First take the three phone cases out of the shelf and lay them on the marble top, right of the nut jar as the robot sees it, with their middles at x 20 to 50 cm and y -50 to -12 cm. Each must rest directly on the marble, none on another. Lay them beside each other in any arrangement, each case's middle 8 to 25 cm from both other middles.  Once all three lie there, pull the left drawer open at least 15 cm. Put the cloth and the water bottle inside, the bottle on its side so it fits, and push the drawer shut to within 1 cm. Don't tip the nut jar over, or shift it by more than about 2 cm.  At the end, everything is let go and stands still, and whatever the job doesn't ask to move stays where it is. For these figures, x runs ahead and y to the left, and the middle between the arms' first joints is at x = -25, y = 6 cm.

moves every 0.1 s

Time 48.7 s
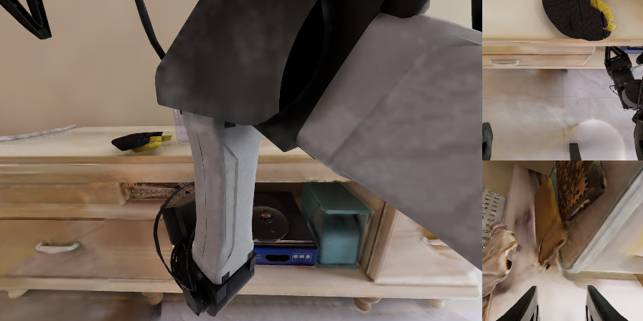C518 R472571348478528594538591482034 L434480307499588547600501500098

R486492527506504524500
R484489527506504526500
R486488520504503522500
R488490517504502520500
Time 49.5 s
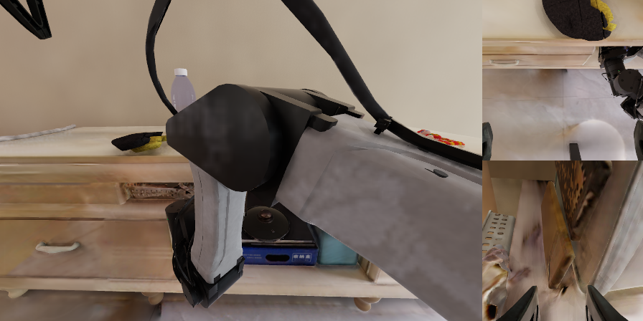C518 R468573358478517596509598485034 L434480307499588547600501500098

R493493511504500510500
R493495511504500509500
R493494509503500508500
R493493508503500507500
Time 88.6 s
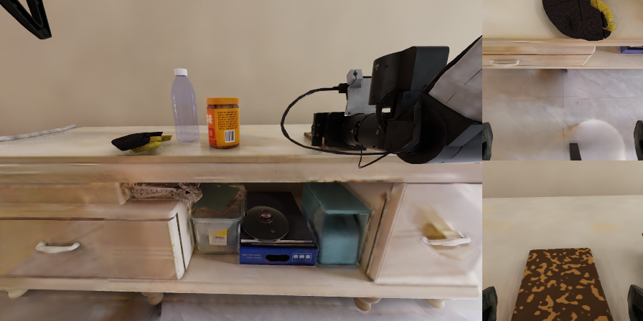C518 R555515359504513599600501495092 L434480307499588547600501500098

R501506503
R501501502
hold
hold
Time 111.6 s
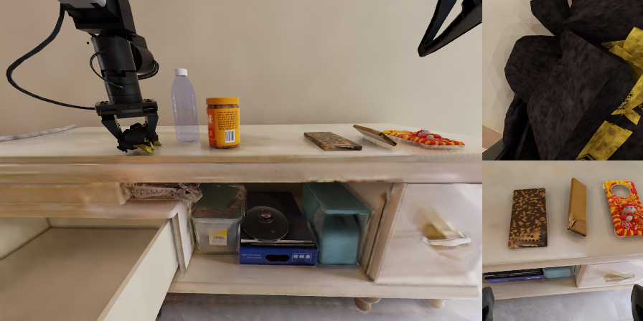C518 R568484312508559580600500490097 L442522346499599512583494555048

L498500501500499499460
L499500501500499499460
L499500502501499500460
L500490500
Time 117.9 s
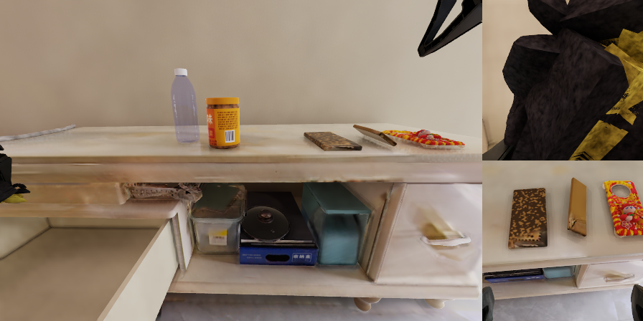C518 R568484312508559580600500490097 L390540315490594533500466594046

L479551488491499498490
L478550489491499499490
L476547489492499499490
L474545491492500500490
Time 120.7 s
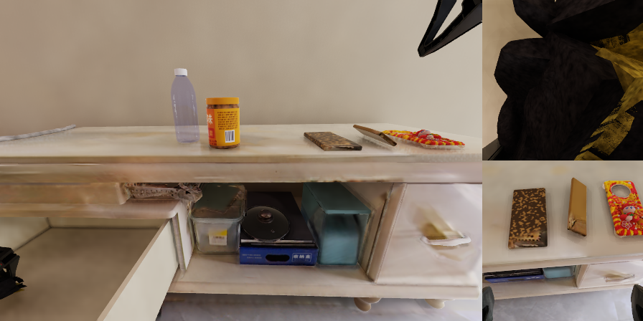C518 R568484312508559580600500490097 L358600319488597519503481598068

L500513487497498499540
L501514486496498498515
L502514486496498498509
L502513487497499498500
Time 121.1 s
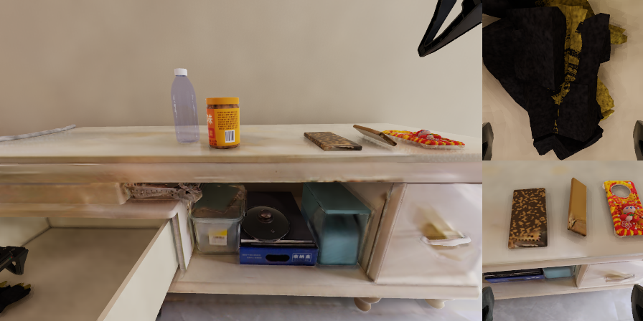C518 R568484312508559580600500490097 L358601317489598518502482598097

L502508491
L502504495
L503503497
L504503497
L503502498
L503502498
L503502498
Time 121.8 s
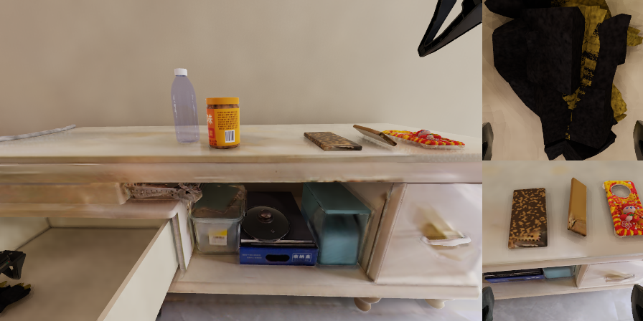C518 R568484312508559580600500490097 L358603316489598517501483599097

L503502498
L503502498
L502501499
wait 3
L502493500
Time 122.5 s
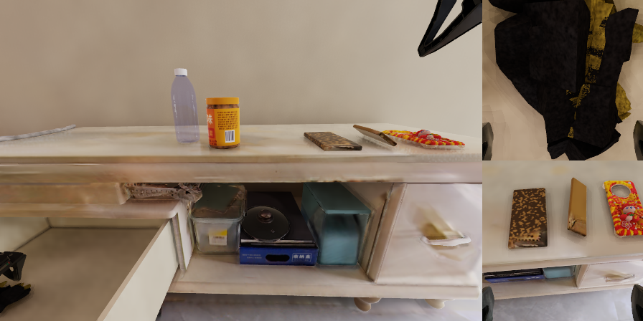C518 R568484312508559580600500490097 L358603315490598517501483599097

L502486500
L503467501501499501500
L500447507503499503500
L498431516509497508500
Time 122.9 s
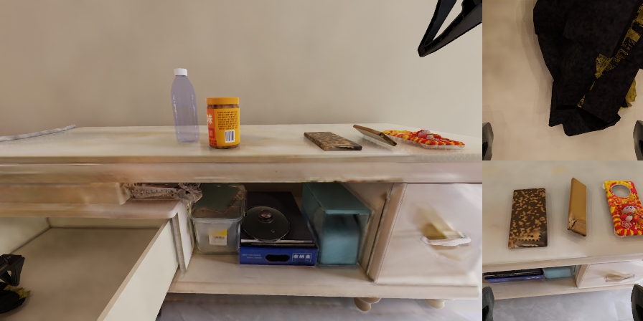C518 R568484312508559580600500490097 L363599312493599513500487599097

L496425525514495513500
L508428524516493514500
L519433520516493513500
L527435511514495510500
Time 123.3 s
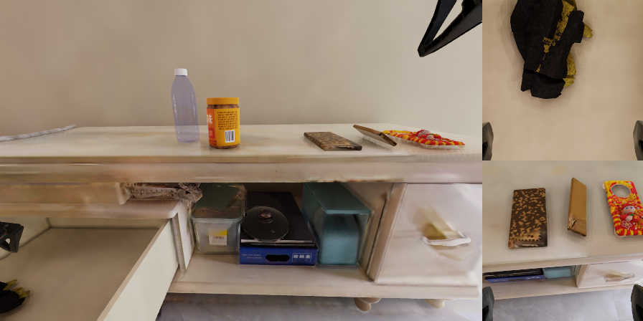C518 R568484312508559580600500490097 L367580316480594526500473596097

L530435506512497508500
L532435502512502508500
L533436502512507509500
L535440500513512509500
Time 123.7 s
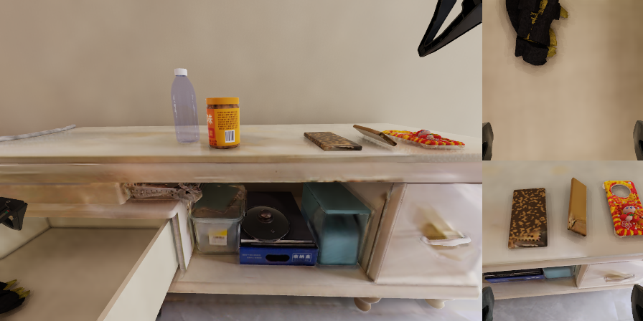C518 R568484312508559580600500490097 L379563314474590535505465594097

L536443500513516509500
L536448502513521510500
L536451506512524510500
L535455509511526510500
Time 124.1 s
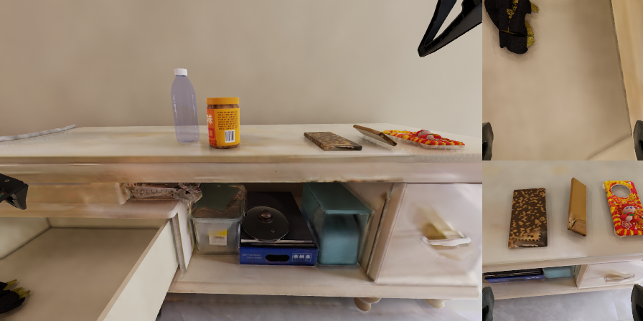C518 R568484312508559580600500490097 L389549312473584548525458587097

L534457510510527511500
L535460510509527511500
L536461510509527511500
L536460512509527512500
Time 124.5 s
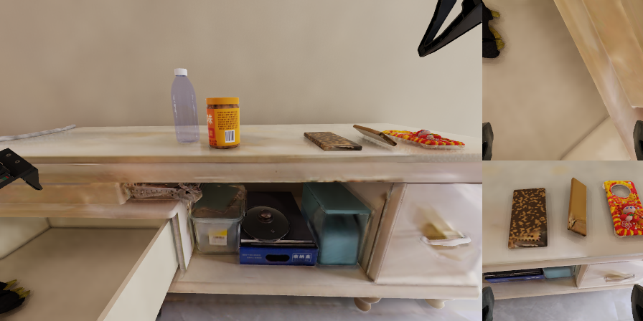C518 R568484312508559580600500490097 L399539314478578559550457575097

L537460513509527512500
L537461515509527512500
L538462516509527512500
L538461520510526512500
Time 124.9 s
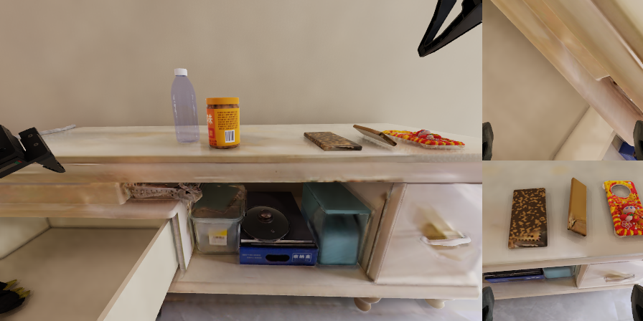C518 R568484312508559580600500490097 L410530317486572568571460558097

L538458523511526513500
L538454526512525513500
L537449529513525514500
L537445532515525514500
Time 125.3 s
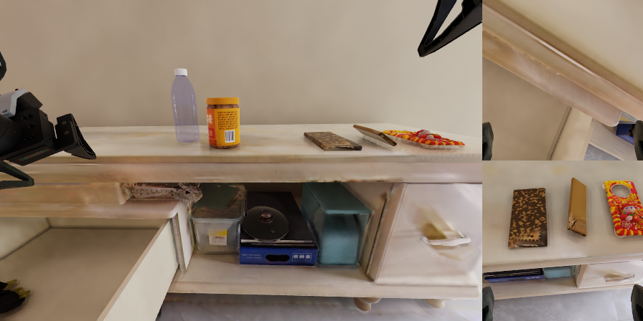C518 R568484312508559580600500490097 L421524324496568574587467536097

L538445532515525514500
L539446532515524514500
L540447533515524513500
L540450533515524513500
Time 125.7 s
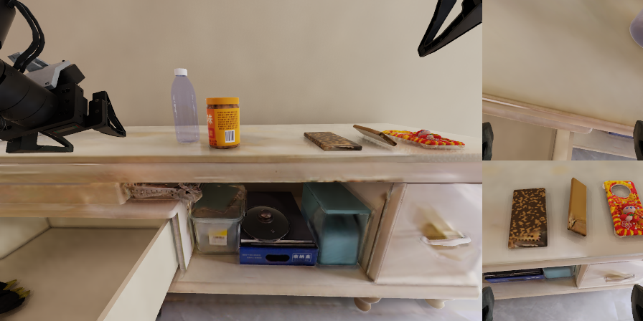C518 R568484312508559580600500490097 L433513333505561579597477511097

L541450533516524512500
L542449533517524512500
L543448532517524512500
L538455528515520510500
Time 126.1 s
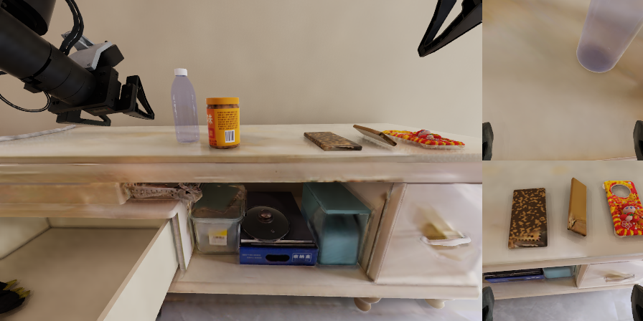C518 R568484312508559580600500490097 L444504343517553583599489487097

L531462523513515507500
L524468518511511505500
L520470514510509503500
L518469513509508502500
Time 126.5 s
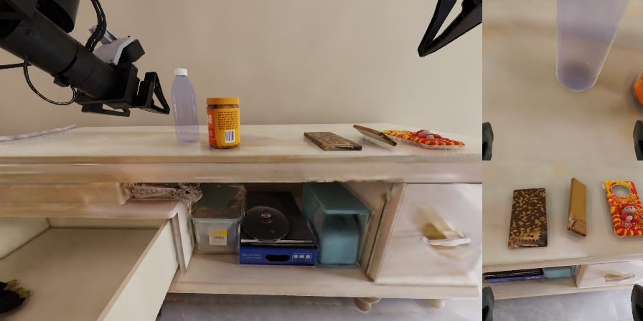C518 R568484312508559580600500490097 L450502348522551583597495478097

L516470511509507501500
L515472510508506501500
L514474509508505500500
L515474511508505500500
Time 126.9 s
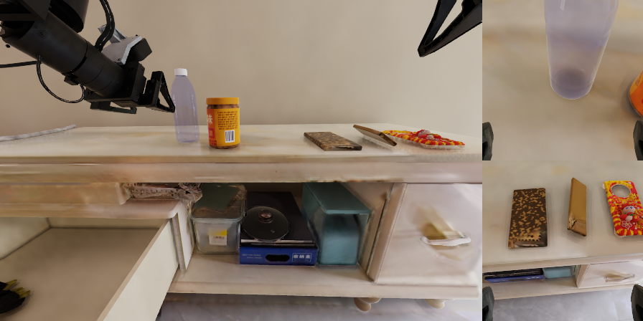C518 R568484312508559580600500490097 L452501350523550583597497475097

L514474511507504500500
L512474510507504500500
L509474507507503499500
L507475505507502499500
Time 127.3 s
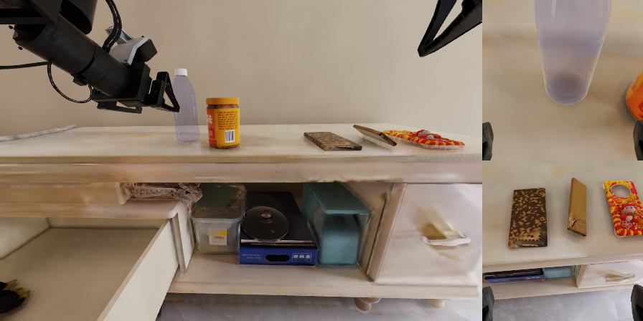C518 R568484312508559580600500490097 L453501351525550583596497473097

L507475505507502499500
L507475505507502499500
L507476504506502499500
L505479503505502499500
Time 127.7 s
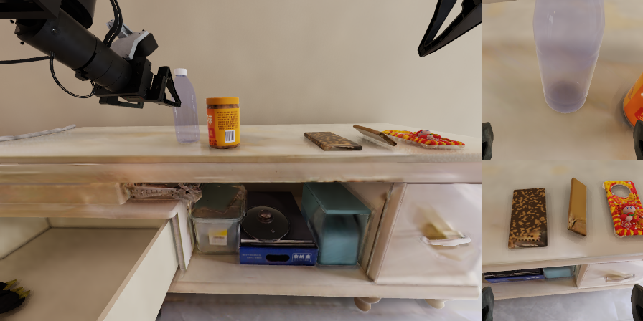C518 R568484312508559580600500490097 L454498352525547585596498472097

L504486501504501499500
L503491500
L502494499
L501495498
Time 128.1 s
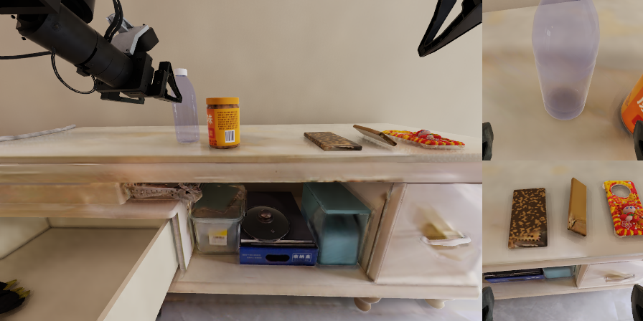C518 R568484312508559580600500490097 L455496353526545585596499472097

L501495499
L501495499
L500497499
L500498499
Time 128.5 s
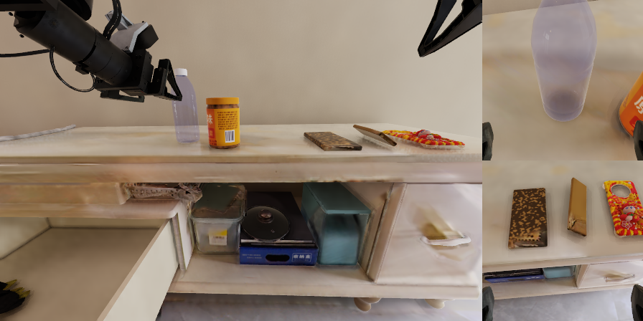C518 R568484312508559580600500490097 L455495353526544586596499471097

hold
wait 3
L501500504
L502499507500499500500
L505496516500496501500
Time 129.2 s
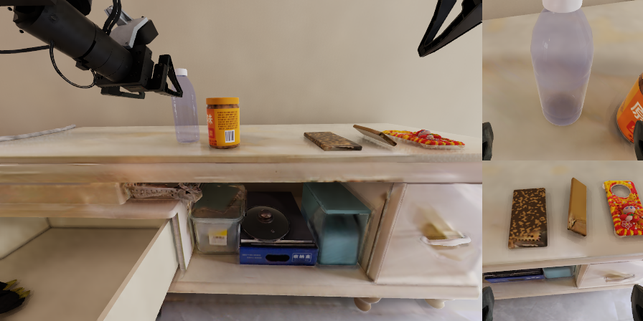C518 R568484312508559580600500490097 L456492353527542586596499471097

L507498524498494501500
L507502532497491501492
L504507533496489501492
L500510525495490501500
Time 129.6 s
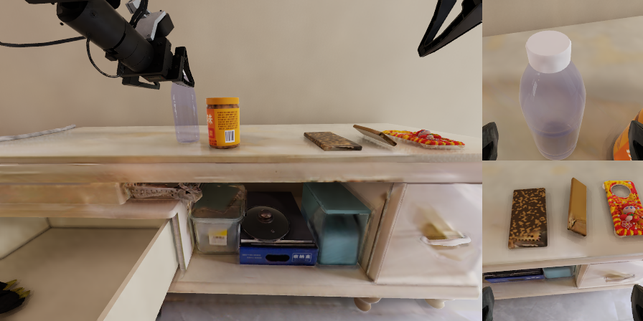C518 R568484312508559580600500490097 L461488362524541588597499474090

L498512522495491501500
L497512521496492501500
L498513521496493501500
L498516516496494502500
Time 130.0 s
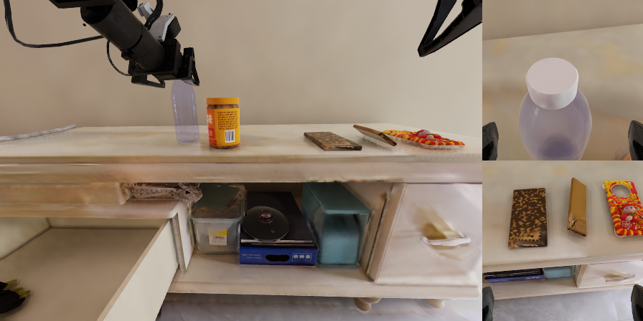C518 R568484312508559580600500490097 L462487368520541589598498479090

L497517514496495502500
L497518513496496502500
L497518513496496502500
L498518513496496502500
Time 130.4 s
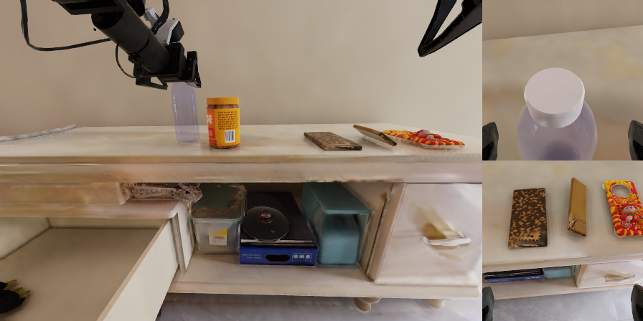C518 R568484312508559580600500490097 L462488371518542589598498481090

L498517511496497502500
L497517510497497501500
L497518510497497501500
L497518509496497502500
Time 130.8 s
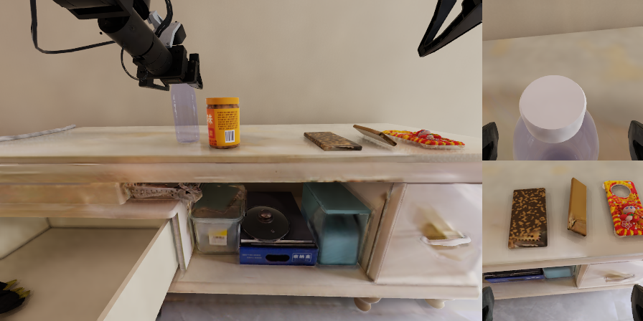C518 R568484312508559580600500490097 L463488373518542589598498481090

L496517508496497502500
L496515506497498502500
L497515504497498502500
L496516504496498502500
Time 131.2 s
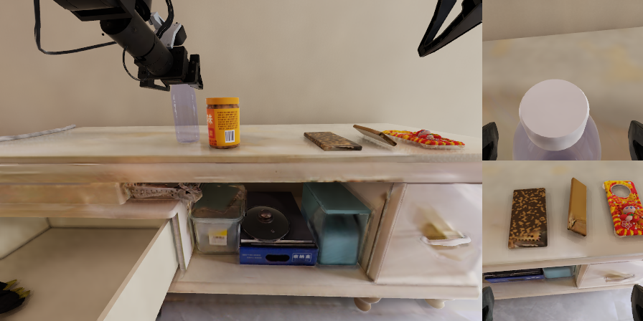C518 R568484312508559580600500490097 L463489373517542589598498482090

L497516504496498502500
L497514504497498502500
L498509502
L498504501
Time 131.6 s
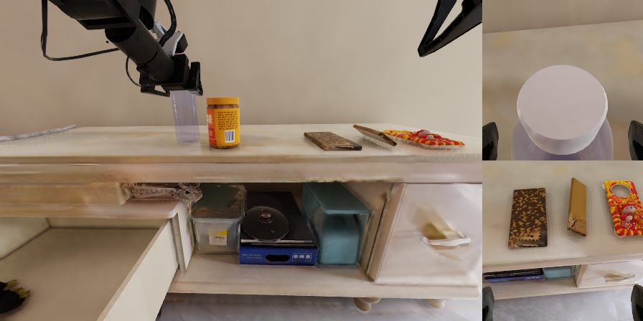C518 R568484312508559580600500490097 L462492374515544588599499484090

hold
hold
hold
L500506500500500500491
L501511500500500500491
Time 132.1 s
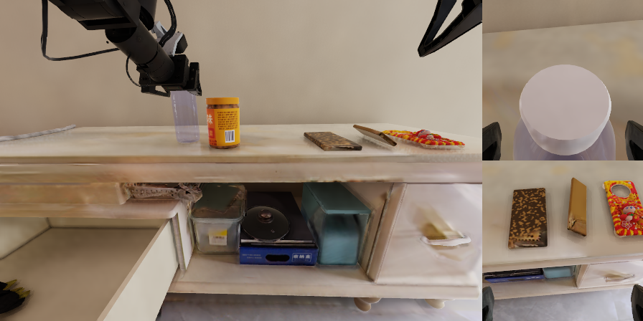C518 R568484312508559580600500490097 L462492375515544589599499484084

L500517499499500500489
L500524497498500500493
L500525496497501500461
L500521497497501500464
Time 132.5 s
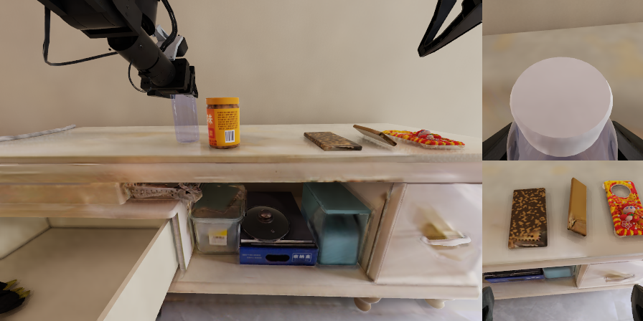C518 R568484312508559580600500490097 L462493375515542590599499484061

L500516497497500500479
L500516496496500500480
L500516496496501500480
L500516496497501500480
L499508495497501500490
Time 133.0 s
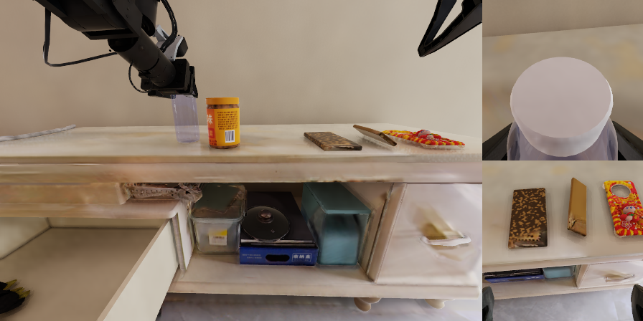C518 R568484312508559580600500490097 L462493375515541590599499484061

L497501493496500500490
L492486487495500499490
L488470482495500498490
L484466474494500492490
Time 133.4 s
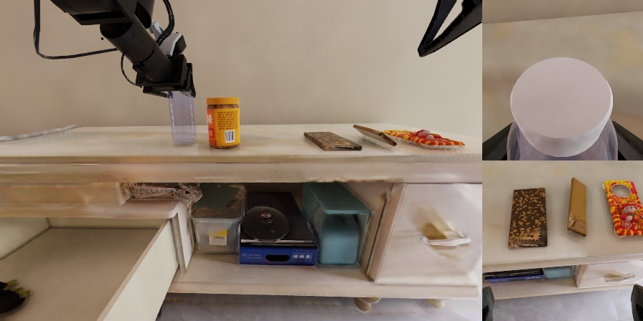C518 R568484312508559580600500490097 L461493371515549586599498484061

L479466469493500487490
L484466478498500488490
L487467477499499484490
L487467471497498481490
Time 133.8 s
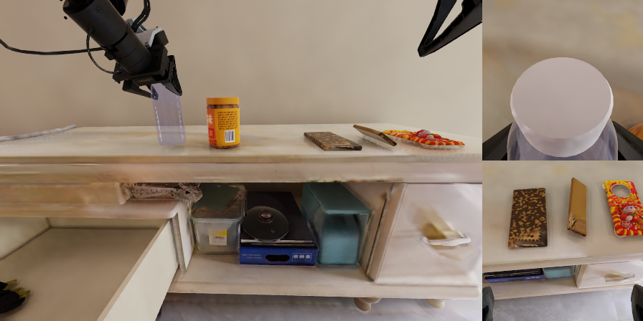C518 R568484312508559580600500490097 L454493362519559579598485488061

L482468462494496478490
L481469462493495477490
L484474463493494477490
L485478464493493477490
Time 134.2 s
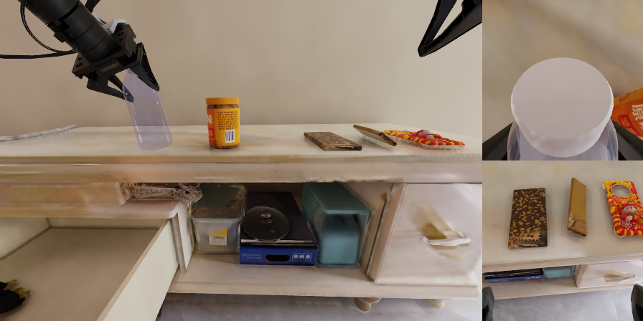C518 R568484312508559580600500490097 L447493349525567570594465500061

L485483465494492478490
L484490465493491478490
L485501467492491478490
L486508469492490479490
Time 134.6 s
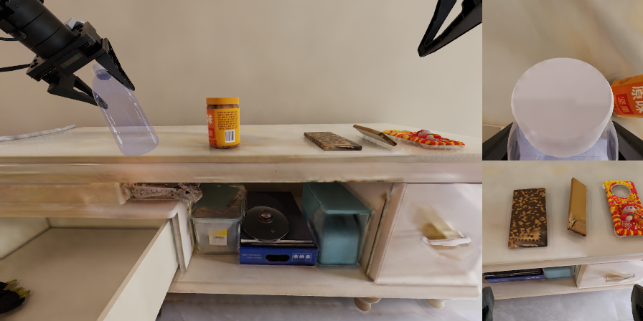C518 R568484312508559580600500490097 L440496339531570565584448517061

L492502478495493484490
L492503479496493485490
L489507479496492484490
L490507481497492486490
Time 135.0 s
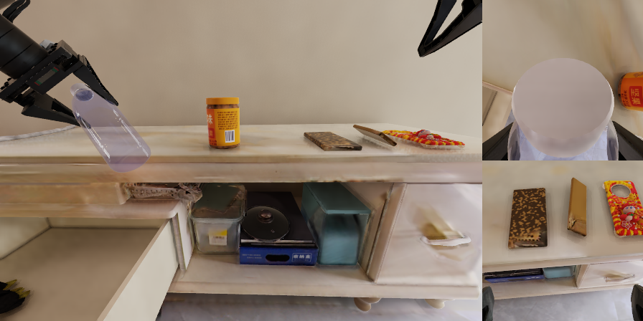C518 R568484312508559580600500490097 L435504332535572560573439531061

L490509481496492486490
L489510481496491485490
L489507483497492487490
L489511484496491487490
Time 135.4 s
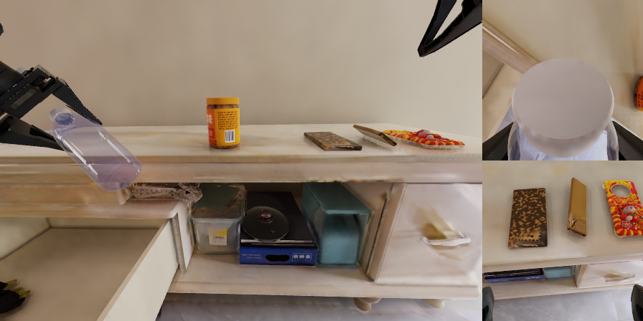C518 R568484312508559580600500490097 L430512326538573557561434544061

L488514484496491486490
L489514486496491487490
L488517488495491487490
L487522490493491486490
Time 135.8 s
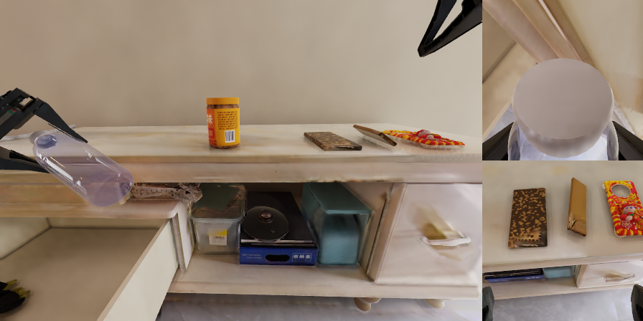C518 R568484312508559580600500490097 L426520321540573555548432555061

L486521491494492487490
L486524493493492488490
L486525495493492488490
L486525496493492488490
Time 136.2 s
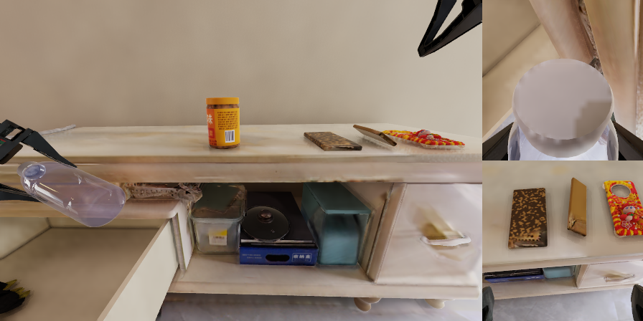C518 R568484312508559580600500490097 L421532317545574550535434567061

L484527498492492489490
L483528501492491490490
L482528503493491490490
L480528505492491491490
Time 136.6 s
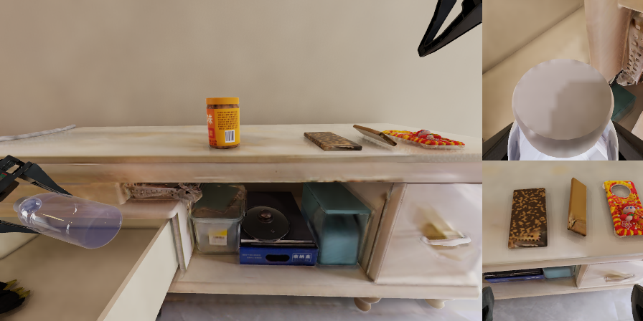C518 R568484312508559580600500490097 L418545315550575542522442578061

L478528507492491492490
L476526510493491494490
L475527510492491496490
L476529510491491497490
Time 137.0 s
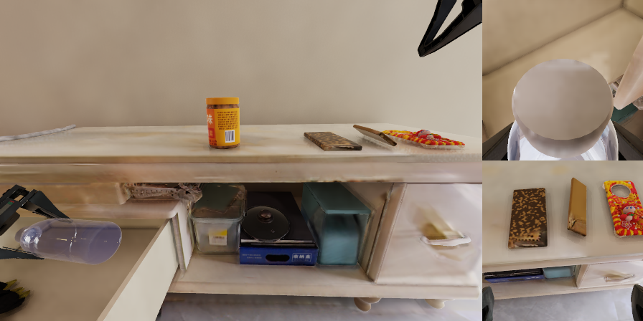C518 R568484312508559580600500490097 L414557314555575537512450586061

L477530510491491498490
L480532509490491500490
L482533508489492501490
L484533508489493501490
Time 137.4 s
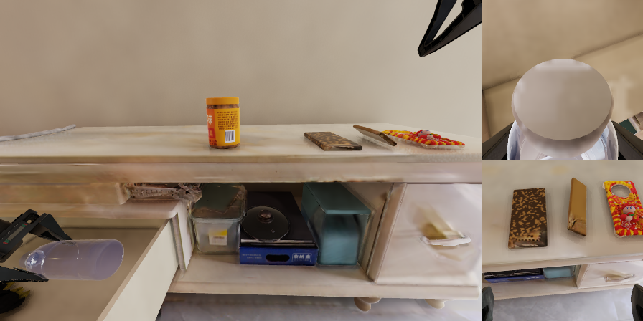C518 R568484312508559580599500490097 L411572314555578528504464593060

L488535508489496504490
L491536509490499508490
L494531509491501509490
L495532509493502510490
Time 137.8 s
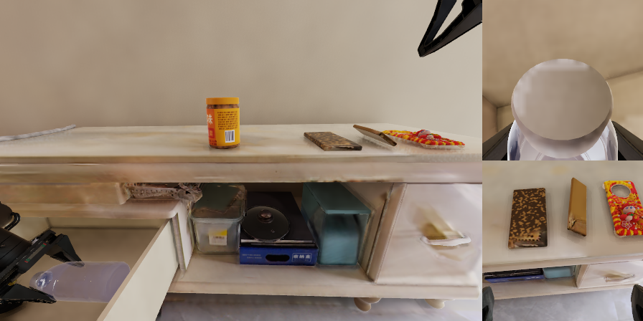C518 R568484312508559580600500490097 L411585313552584518506475597060

L493532510495503510490
L492524510497502508490
L492520509498500506490
L490517511501499504490
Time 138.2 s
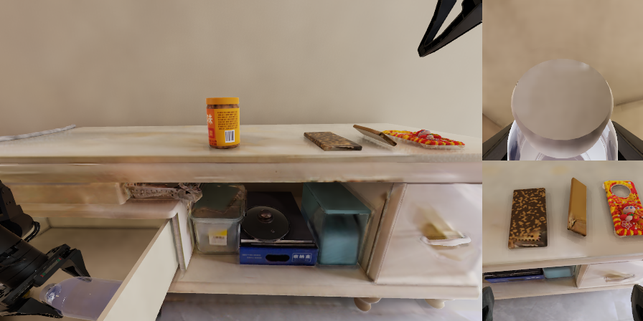C518 R568484312508559580600500490097 L412594313548587511511481598060

L490516511501499503490
L492514510
L492507511502499502490
L492505512503499503490
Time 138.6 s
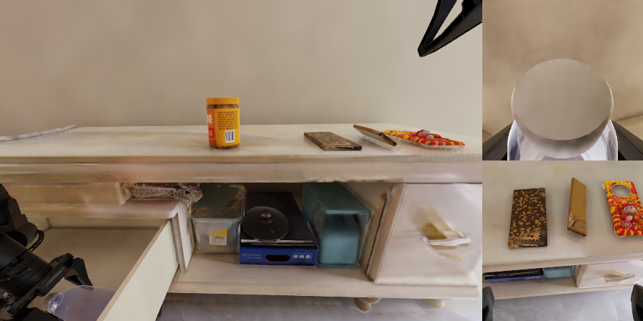C518 R568484312508559580600500490097 L412600313547588510511482598060

L492505513503499503490
L492506512502499502490
L493507510
L493506511503499502490
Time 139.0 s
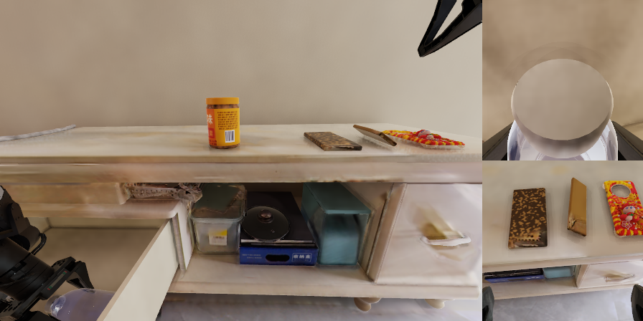C518 R568484312508559580600500490097 L412602313547588510512483598060

L492504512503499502490
L493503511502499502490
L493501511502499501520
L493499511502499502520
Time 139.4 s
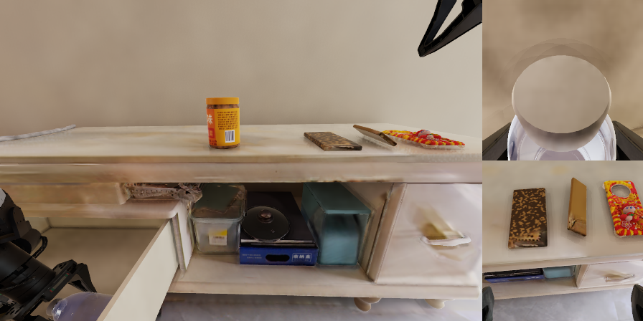C518 R568484312508559580600500490097 L412604313547588510512482598071

L492498512503499502515
L492497511503499502500
L493497511503499502500
L493497511503499502500
